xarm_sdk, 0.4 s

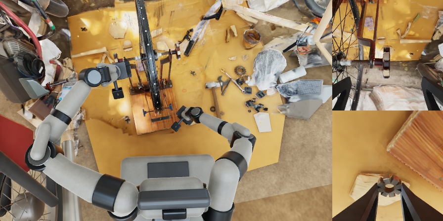R 421 -111 38, 5 -3 -100, 68 73 2, 27. L 523 223 446, 52 8 -85, -17 99 -1, 89. Camera 23 24 1359, 32 -2 -95, -2 -100 1
right.set_servo_cartesian([421.0, -111.4, 38.2, 179.0, 3.3, 137.1])
right.set_gripper_position(259)
left.set_servo_cartesian([522.8, 222.6, 445.5, -179.3, 31.8, -169.8])
left.set_gripper_position(842)

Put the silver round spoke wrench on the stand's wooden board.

right.set_servo_cartesian([415.6, -79.8, 37.9, 180.3, 3.7, 153.9])
right.set_gripper_position(157)
left.set_gripper_position(850)
